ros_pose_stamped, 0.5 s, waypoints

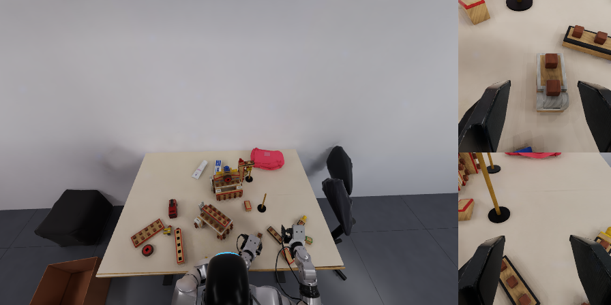R 292 -292 137, 93 6 -37, 6 -100 -3, 53. L 250 -136 61, 76 -40 -51, -47 -88 0, 56. Camera -61 -8 1004, 70 1 -72, 2 -100 1
right_pose: {position: {x: 0.2919, y: -0.2917, z: 0.1368}, orientation: {x: -0.826, y: -0.016, z: -0.563, w: 0.028}}
right_gripper: {position: 0.0526}
left_pose: {position: {x: 0.2499, y: -0.1356, z: 0.0614}, orientation: {x: 0.843, y: -0.210, z: 0.481, w: 0.120}}
left_gripper: {position: 0.0557}

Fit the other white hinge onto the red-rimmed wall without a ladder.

right_pose: {position: {x: 0.2907, y: -0.2967, z: 0.1367}, orientation: {x: -0.827, y: -0.013, z: -0.562, w: 0.018}}
right_gripper: {position: 0.0538}
left_pose: {position: {x: 0.2511, y: -0.1462, z: 0.0457}, orientation: {x: 0.840, y: -0.214, z: 0.484, w: 0.120}}
left_gripper: {position: 0.0567}
